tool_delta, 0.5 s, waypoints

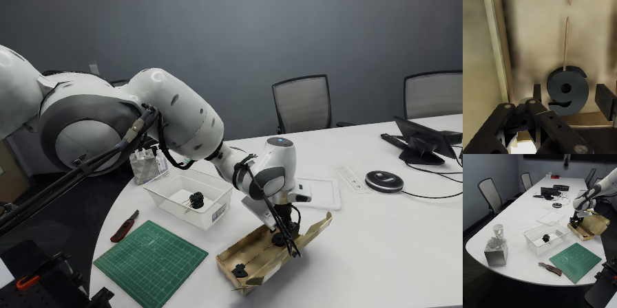R 103 606 565, 0 100 0, -54 0 84, 61. Camera 631, -4 46 89, 100 9 0

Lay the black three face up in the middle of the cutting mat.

R517541403500500493501
